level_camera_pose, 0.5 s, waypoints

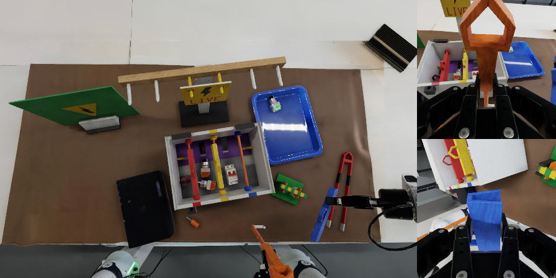R 380 584 -102, -81 59 -5, 59 79 -17, 37. L 156 490 -212, -1 53 85, 100 -4 4, 20. Camera 866, 2 99 15, 100 -2 0
R595646225419559495559579483037 L539622197499553585600496504020

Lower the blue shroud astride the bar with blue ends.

R574655210437567461574567496000 L542621196501558582600493504000
